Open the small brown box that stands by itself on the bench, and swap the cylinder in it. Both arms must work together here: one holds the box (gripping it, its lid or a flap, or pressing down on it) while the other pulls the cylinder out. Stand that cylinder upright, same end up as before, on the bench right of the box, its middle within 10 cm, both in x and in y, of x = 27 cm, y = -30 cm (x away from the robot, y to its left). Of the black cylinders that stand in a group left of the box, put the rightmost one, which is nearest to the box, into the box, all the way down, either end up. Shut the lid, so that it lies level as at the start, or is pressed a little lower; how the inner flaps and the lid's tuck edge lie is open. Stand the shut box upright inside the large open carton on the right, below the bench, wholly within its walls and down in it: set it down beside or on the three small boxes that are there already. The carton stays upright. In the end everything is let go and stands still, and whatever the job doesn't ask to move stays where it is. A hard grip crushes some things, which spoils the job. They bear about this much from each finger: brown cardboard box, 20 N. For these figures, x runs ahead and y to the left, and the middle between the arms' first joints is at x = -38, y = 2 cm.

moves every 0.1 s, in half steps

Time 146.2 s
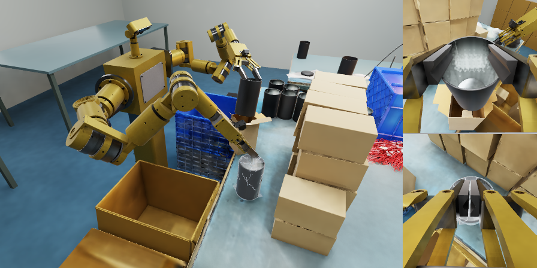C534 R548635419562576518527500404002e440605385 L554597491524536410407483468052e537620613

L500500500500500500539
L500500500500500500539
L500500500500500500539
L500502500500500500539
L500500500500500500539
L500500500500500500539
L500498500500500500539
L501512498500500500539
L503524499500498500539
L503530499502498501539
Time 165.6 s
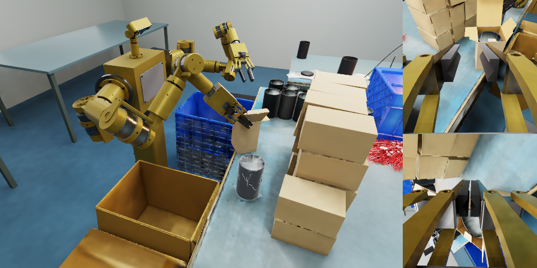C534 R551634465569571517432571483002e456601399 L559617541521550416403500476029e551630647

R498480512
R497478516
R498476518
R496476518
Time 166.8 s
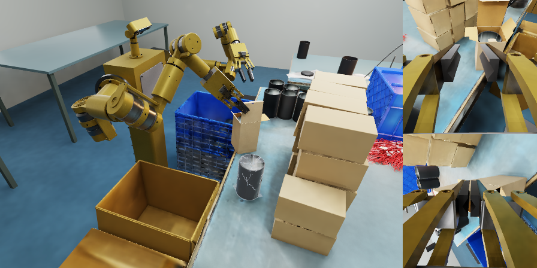C534 R548623476569571517432571483002e460593408 L559617541521550416403500476029e551630647

R494494530
R494494530
R492494529
R496496518
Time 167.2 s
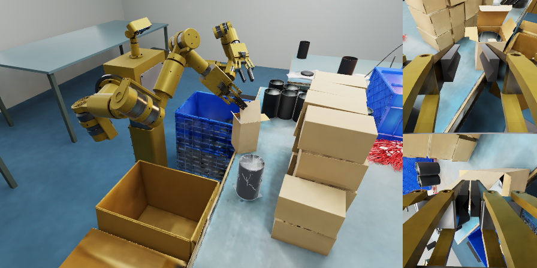C534 R546621482569570517432571483002e462591413 L559617541521550416403500476029e551630647

R496502518
R495508521
R494510525
R493512527
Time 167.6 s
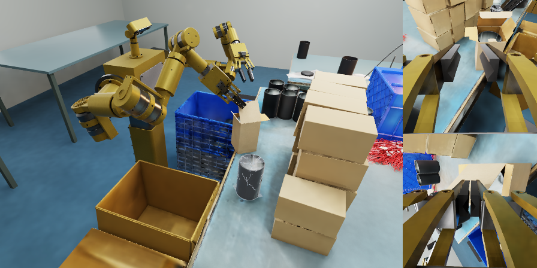C534 R546622486569570517432571484002e464591415 L559617541521550416403500476029e551630647

R493512527
R495508520
R495514515
R495522515
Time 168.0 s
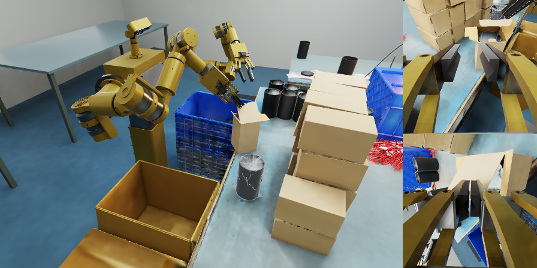C534 R544625490569570517432571484002e465591417 L559617541521550416403500476029e551630647

R497524516
R497524516
R496520511
R497522509
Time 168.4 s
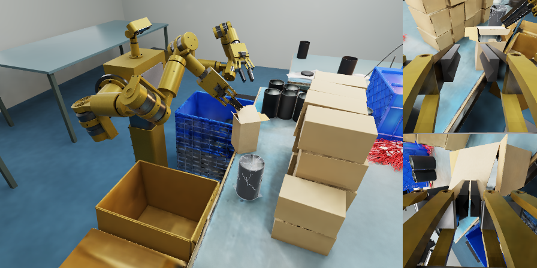C534 R544629493569570517432571484002e466593418 L559617541521550416403500476029e551630647

R497524509
R497524508
R498522506
R499516504
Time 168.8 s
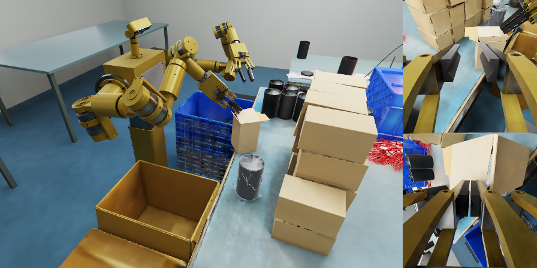C534 R543633494569570517432571484002e467595418 L559617541521550416403500476029e551630647

R499514502
R499516502
R500512500
R499512497
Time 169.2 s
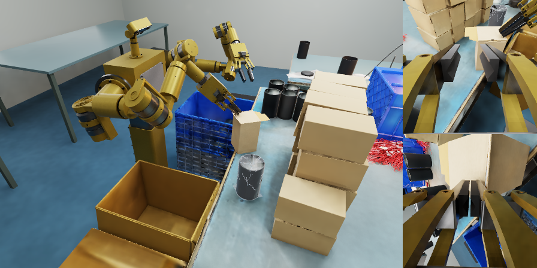C534 R543636495569570517432571483002e467596418 L559617541521550416403500476029e551630647

R498514499
R500510500
hold
hold
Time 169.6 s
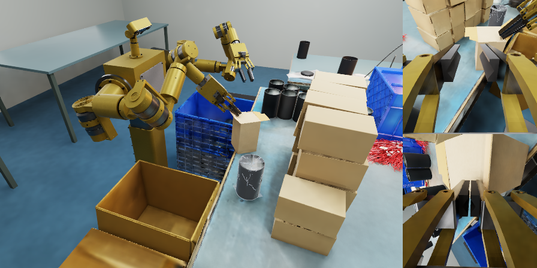C534 R543638495569570517432571483002e467597418 L559617541521550416403500476029e551630647

R500490500
R500480500
R499474497
R496472494
R497482497
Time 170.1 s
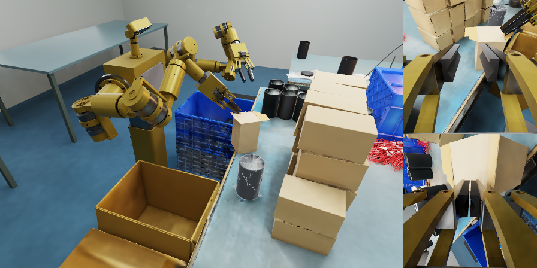C534 R542634494569571517432571483002e467595418 L559617541521550416403500476029e551630647

R500492500
hold
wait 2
R468482483e487492481
R408452448e464476452
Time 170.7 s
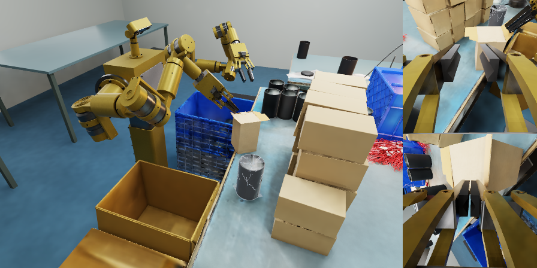C534 R536631491568571517431570483002e465593416 L559617541521550416403500476029e551630647

R403446438e458474444
R458468463e475488468
R495490490
hold
